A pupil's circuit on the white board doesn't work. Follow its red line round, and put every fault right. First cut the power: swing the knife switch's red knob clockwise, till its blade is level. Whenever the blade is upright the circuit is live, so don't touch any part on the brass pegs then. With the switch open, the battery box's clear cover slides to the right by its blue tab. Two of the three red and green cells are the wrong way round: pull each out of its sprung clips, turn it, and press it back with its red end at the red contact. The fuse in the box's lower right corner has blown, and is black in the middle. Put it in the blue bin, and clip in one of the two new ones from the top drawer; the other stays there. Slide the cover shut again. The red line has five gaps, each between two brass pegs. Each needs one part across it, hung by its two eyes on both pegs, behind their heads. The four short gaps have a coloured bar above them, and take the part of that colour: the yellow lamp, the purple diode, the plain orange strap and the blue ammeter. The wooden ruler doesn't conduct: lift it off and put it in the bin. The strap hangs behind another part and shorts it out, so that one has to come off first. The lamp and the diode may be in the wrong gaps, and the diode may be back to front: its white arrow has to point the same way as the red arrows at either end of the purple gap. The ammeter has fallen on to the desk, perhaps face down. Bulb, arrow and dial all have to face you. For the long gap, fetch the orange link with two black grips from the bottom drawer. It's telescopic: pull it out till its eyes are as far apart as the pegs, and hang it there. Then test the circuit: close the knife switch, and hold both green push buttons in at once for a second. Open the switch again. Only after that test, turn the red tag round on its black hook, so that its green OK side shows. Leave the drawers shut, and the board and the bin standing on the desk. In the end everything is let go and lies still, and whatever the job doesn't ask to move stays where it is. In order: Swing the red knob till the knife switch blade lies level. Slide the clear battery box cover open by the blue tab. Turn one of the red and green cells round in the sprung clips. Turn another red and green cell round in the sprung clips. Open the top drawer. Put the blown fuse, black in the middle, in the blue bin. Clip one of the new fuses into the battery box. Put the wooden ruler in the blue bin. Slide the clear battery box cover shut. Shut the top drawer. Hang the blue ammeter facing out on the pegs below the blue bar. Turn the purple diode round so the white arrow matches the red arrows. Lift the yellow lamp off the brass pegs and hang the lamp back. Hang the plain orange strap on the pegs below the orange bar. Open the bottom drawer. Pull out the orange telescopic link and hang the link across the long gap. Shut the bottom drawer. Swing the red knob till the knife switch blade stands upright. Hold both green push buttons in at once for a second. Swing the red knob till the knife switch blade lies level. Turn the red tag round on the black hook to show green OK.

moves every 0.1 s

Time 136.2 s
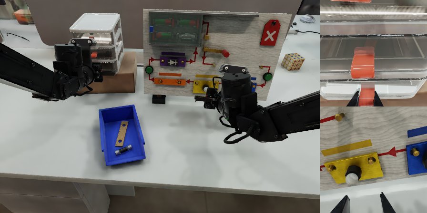C542 R542590373500539592598516493033 L443587397503536593600501496015

R536490495502500522500 L500500493500500500493
R535488495502500523500 L500500486
R530490494501498522500 L500501473
R529490494501498522500 L500500464
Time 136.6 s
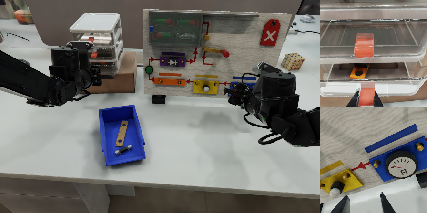C542 R557586371491536593590542492033 L443587390504536593600501495015

R518494496500498515500 L499500473
R518494496500498515500 L499500473
R523493494499497518500 L499501467
R520494495499498514500 L499501473
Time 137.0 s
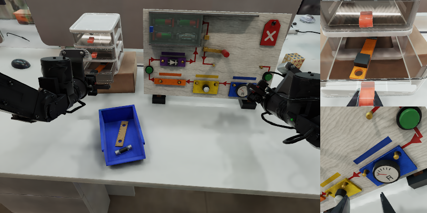C542 R567584370484533593580559493033 L443587379504535593600501495015

R520494495499498515500 L499500473
R522494494499497517500 L499501467
R520495495499498514500 L498501473
R517494495499498513500 L498501476
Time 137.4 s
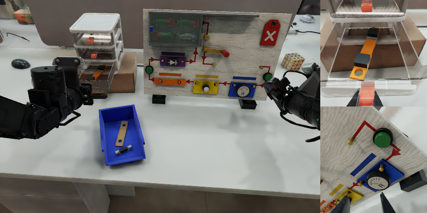C542 R576581369478530593569572493033 L443587369504535593600501495015

R515495494498497514500 L499501475
R518495495498498513500 L499501474
R510497496498498509500 L498501482
R508497497499497508500 L498501492
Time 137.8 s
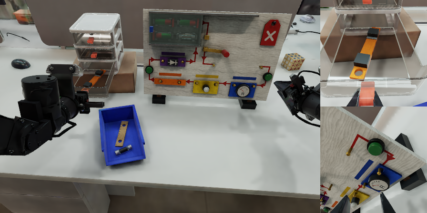C542 R583580368473527592558581493033 L443587361504535594600501495015

R508497497499498508500 L498501497
R510498497499499508500 L498501498
R507498498499499507500 L498501498
R505498498499498506500 L498501499
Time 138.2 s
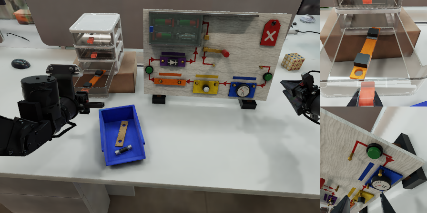C542 R586579367470525592551586493033 L443587361504535594600501495015

R505498499499498505500 L498501499
R506499499499499505500 L498500499
R506500498498499505500 L498500499
R503501498499499504500
